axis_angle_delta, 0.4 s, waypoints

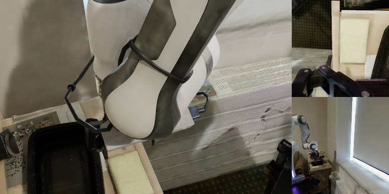R 446 64 73, 0 -1 -100, 60 80 -1, 89. Camera 190 390 647, 38 -58 -72, -83 -55 0

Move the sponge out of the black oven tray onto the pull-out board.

done
